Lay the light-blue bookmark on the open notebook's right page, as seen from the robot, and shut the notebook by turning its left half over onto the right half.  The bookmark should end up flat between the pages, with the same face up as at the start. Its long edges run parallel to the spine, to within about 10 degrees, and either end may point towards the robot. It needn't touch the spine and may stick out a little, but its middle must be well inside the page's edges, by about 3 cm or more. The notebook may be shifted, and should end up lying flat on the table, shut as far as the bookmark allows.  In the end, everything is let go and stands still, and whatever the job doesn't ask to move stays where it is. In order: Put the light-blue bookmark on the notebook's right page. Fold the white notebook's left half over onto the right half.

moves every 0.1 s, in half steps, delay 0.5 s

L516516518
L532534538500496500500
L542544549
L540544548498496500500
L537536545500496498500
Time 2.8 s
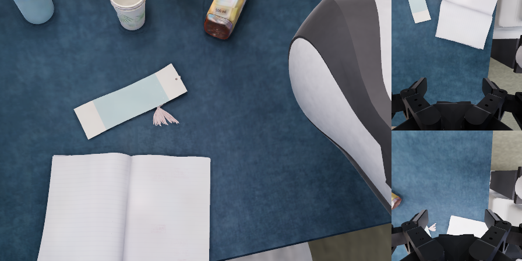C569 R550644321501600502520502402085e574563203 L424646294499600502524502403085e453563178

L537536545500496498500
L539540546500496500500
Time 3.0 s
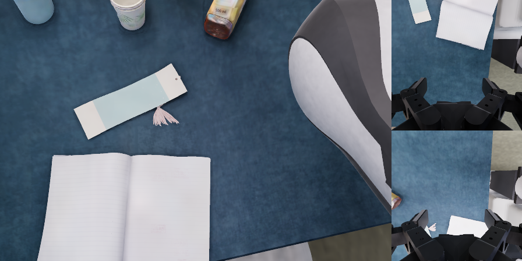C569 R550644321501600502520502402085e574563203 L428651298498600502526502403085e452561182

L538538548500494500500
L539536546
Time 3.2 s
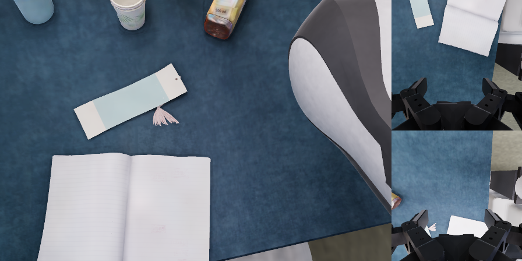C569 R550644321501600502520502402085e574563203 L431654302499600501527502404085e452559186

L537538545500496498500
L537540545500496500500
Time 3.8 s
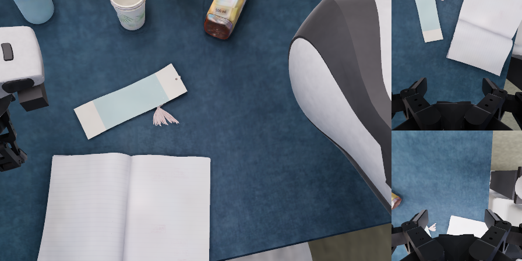C569 R550644321501600502520502402085e574563203 L443666316499600502531502405085e450555206

L537540545500496500500
L536540547500496500500
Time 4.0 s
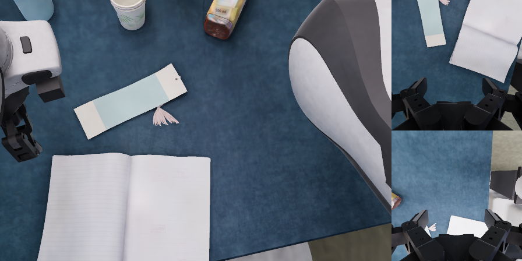C569 R550644321501600502520502402085e574563203 L448670320499600501532501405085e449555213

L535540545500496500500
L537540544500496500500
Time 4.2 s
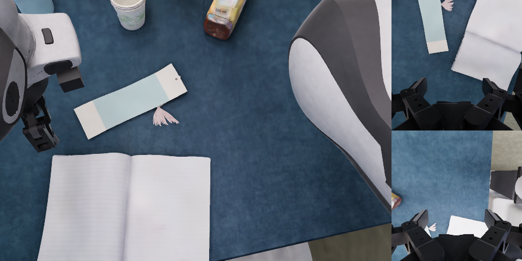C569 R550644321501600502520502402085e574563203 L452674325500600501534501406085e449555220

L534540547500496500500
L535542545500496500500
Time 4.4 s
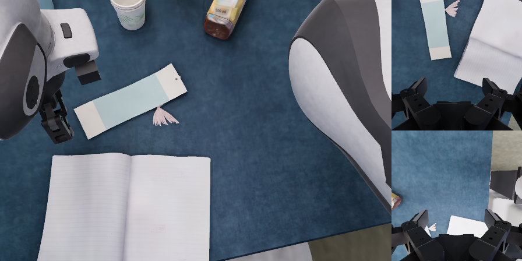C569 R550644321501600502520502402085e574563203 L454677328500600501535501406085e448556225

L533540543500494500500
L529534535
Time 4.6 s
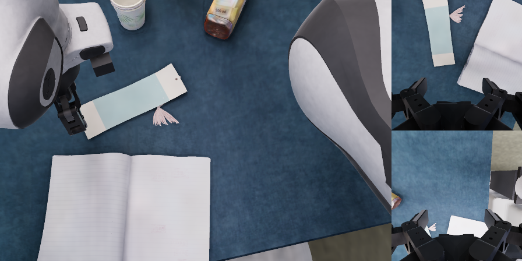C569 R550644321501600502520502402085e574563203 L458682332500600501536501407085e448557231

L524528528500496502500
L519524523
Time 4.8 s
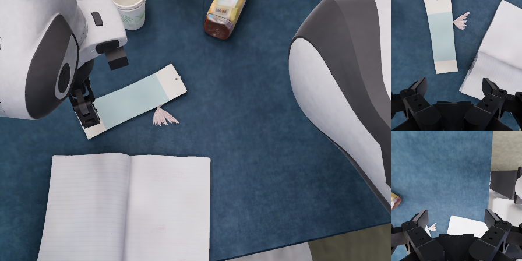C569 R550644321501600502520502402085e574563203 L463687338500600501537501407085e447559240

L513520522500496500500
L510516517
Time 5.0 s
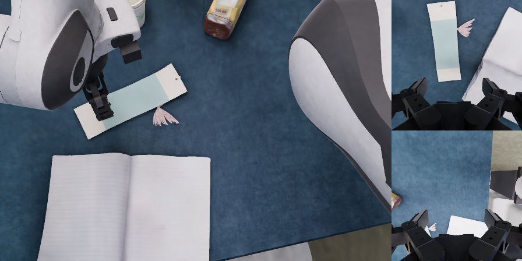C569 R550644321501600502520502402085e574563203 L465690341500600501539500408085e447561244

L507514514
L506510510
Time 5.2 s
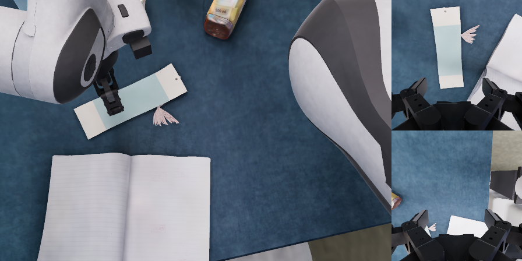C569 R550644321501600502520502402085e574563203 L468693343500600500540500408085e447563248

L506508510500498500500
L506510510500496500500
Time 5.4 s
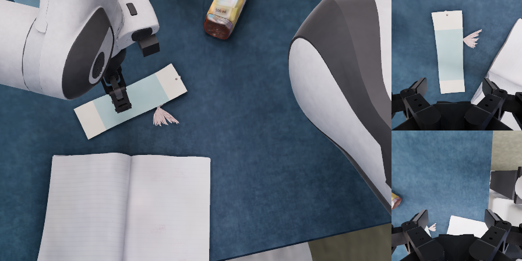C569 R550644321501600502520502402085e574563203 L470695346500600500541500409085e447564252

L508512510
L507514512500496500500
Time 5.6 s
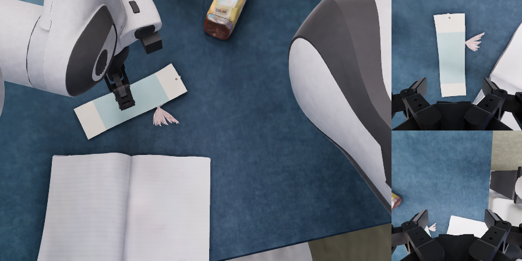C569 R550644321501600502520502402085e574563203 L471696347500600500541500409085e447565253

L504508507
L499504504
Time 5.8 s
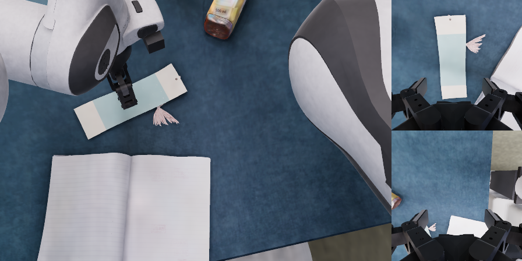C569 R550644321501600502520502402085e574563203 L471696347500600500542500409085e448566254

hold
hold
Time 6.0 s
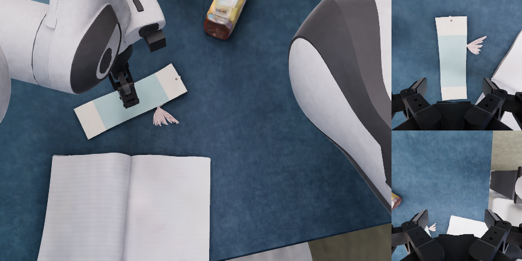C569 R550644321501600502520502402085e574563203 L472698348500600500543500410085e448567255

hold
hold
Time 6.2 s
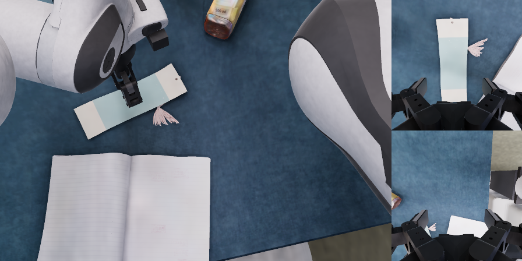C569 R550644321501600502520502402085e574563203 L472698349501600500544500410085e448567256

L498530501
L495558503
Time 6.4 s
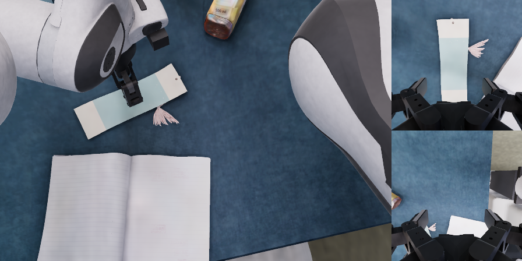C569 R550644321501600502520502402085e574563203 L472698349501600500544500410085e448567256

L495580503
L497570505500498502500
L499536506
L501528504
L500530502
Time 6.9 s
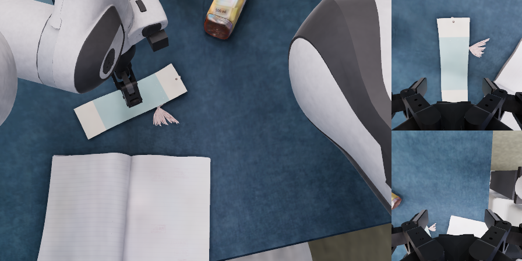C569 R550644321501600502520502402085e574563203 L472703349500600500544500410085e448569259

L498538501
L501530502
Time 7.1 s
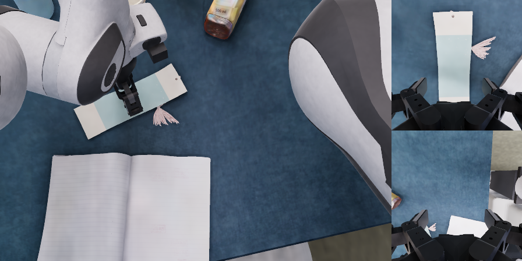C569 R550644321501600502520502402085e574563203 L471712349500600500545500411085e448572263

L501512504
L501510502
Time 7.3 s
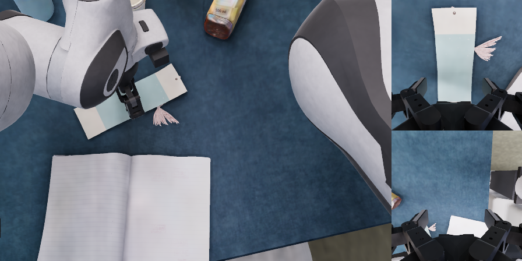C569 R550644321501600502520502402085e574563203 L471713349499600500545500411085e448574266

L500514502
L500518502
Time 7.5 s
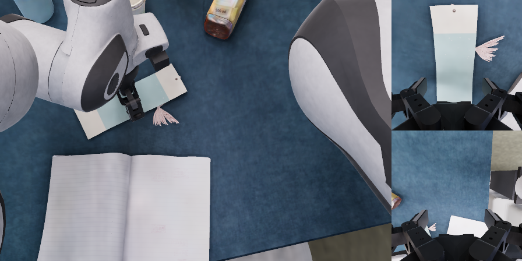C569 R550644321501600502520502402085e574563203 L471718349500600500545500411085e448576267

L500516502
L500514502
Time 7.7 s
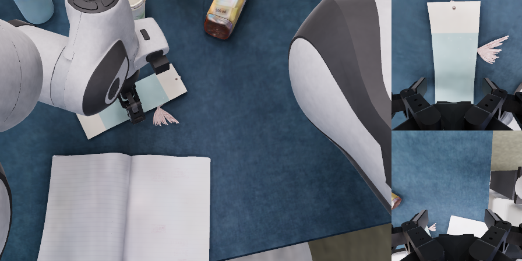C569 R550644321501600502520502402085e574563203 L471719349499600500545500411085e448577269

L501514502
L501510502500498500465
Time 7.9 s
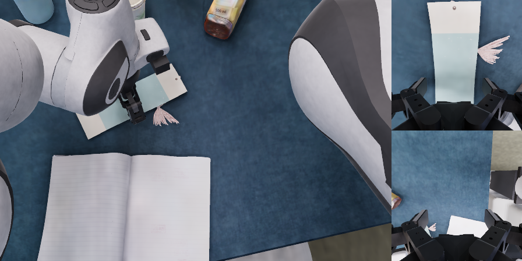C569 R550644321501600502520502402085e574563203 L471721349499600500545500411085e449577269

L499504504500498500465
L500500502500500500468
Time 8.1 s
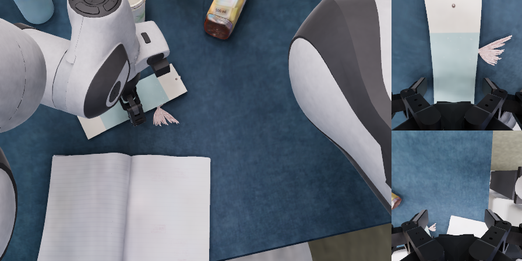C569 R550644321501600502520502402085e574563203 L471722349499600500545500411085e449578270

L500504500500500500477
L498510500500500500484
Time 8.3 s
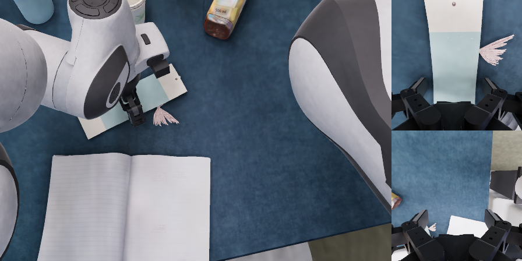C569 R550644321501600502520502402085e574563203 L471723349499600500545500411084e449579271

L498510500500500500484
L498510500500500500484
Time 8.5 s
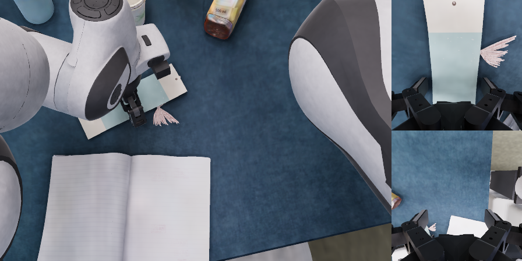C569 R550644321501600502520502402085e574563203 L471723349499600500545500411070e449579271

L498510500
L498510500
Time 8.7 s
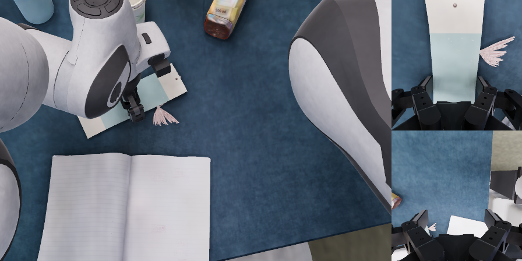C569 R550644321501600502520502402085e574563203 L471722349499600500545500411066e449578270

L498510500
L498510500
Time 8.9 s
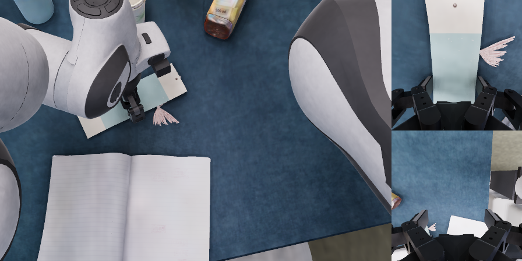C569 R550644321501600502520502402085e574563203 L471722349499600500545500411066e449578270

L498510500
L498510500
L498510500
L498510500
L498494500
L498480500
R494518499498500508460 L498450500
R489534495496500516460 L501428496
R492534498496500516460 L501444494
R492534498497500512460 L504452484499490498490
R486538497497500514460 L507452477499480498490
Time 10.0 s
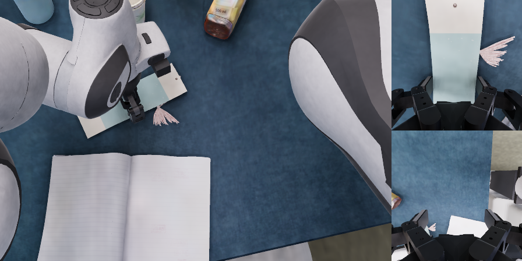C569 R550644321501600502520502402085e575563203 L471721350499600500545501411066e449577269

R483548494496500516460 L510434476499478498490
R486550497498500516460 L519450455500478500490
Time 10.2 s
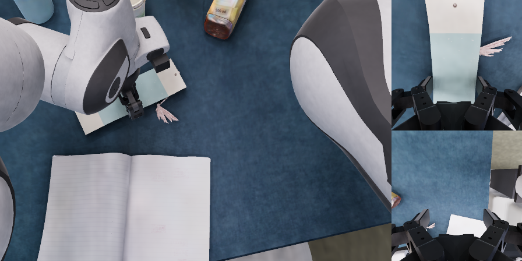C569 R548648320495600501520502402067e575563204 L471712350499600501545501411066e449573265

R484546498499500514467 L525480438498478500490
R486546497497500514476 L527498428500480500490
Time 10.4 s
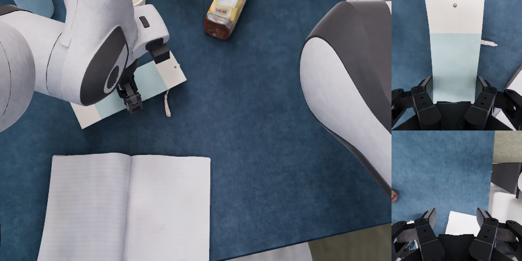C569 R548650320492600500520502402053e576563204 L471710349499600500548501412066e449571262

R486548497497500514486 L527494436500480498490
R486544499496500516495 L523496436500478500490
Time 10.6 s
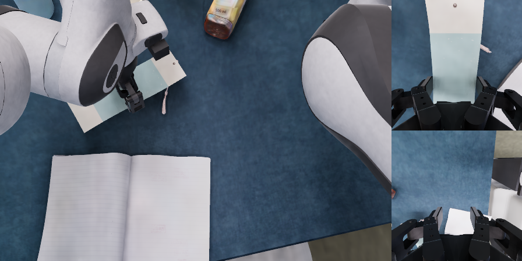C569 R546655319487599498520501402034e577562206 L472703347500600500555501416066e449568258

R484546496498498516500 L526506432500478500490
R484548496496498516500 L527506435502478500490
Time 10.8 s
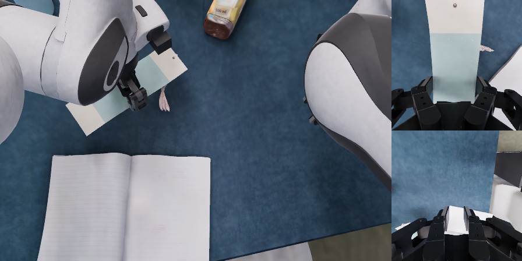C569 R545659319481598498519502402014e578562207 L474700341499600499562500421066e450565252

R486548497496500516500 L526504432500478498490
R486546497496500516499 L526502432500478498490
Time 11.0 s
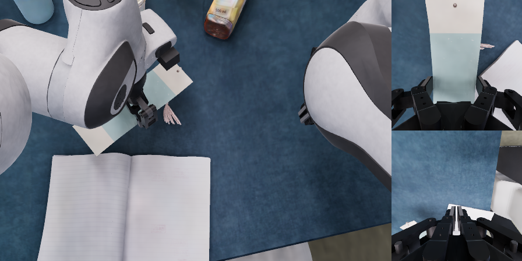C569 R544664318477597497519501402002e578561210 L477699335499600500567500426066e451563248

R486546499498500516499 L526504432500478500490
R484546496498500516499 L528504433500478500490
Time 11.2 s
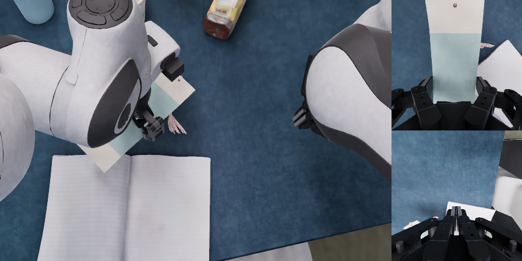C569 R542670317470595495520501402002e579560214 L480700326499600500574500433066e452561243

R486546497497500514499 L527504435500478500490
R484548496496500518499 L524502442502474499490
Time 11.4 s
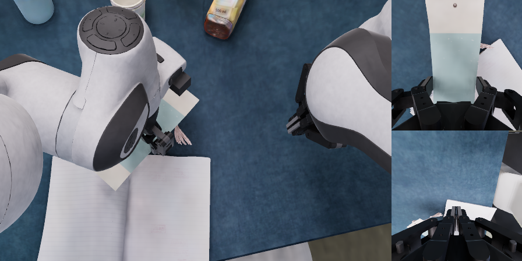C569 R541675317465594494520500402002e580558218 L483701319500600500580500439066e453559239

R484546498497500520499 L518502451502472500490
R491532502499502514499 L511500470500482500490
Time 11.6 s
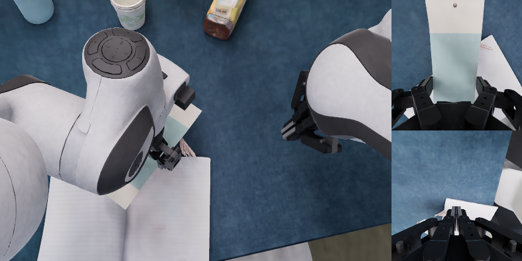C569 R540678317461592493520501402002e580558221 L485701314499600500583500444066e453559237

R493524503497500512499 L509500478500482500490
R489518502497500514499 L509500479500478498490
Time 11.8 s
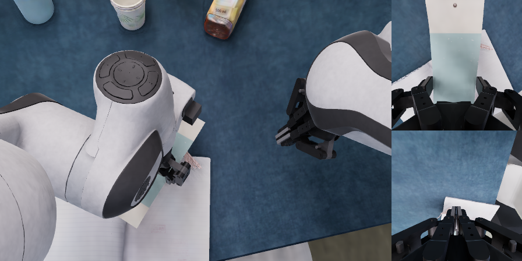C569 R538684316456589491520500402002e580556228 L488702306499600500589500454066e454557232

R492524500496500516499 L510502474500480500490
R496522501497500512499 L509500478500480500490
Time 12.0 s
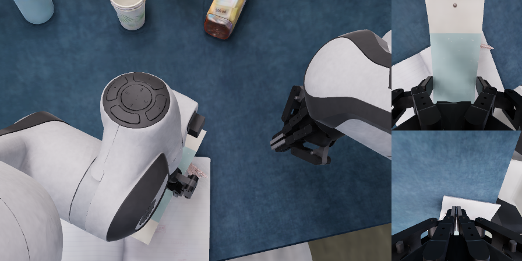C569 R537688315451586491519500402002e580556233 L490702302499600500592501461066e454557230

R492512500499500514499 L508500485500480500490
R496514501499500514499 L506500485500482500490
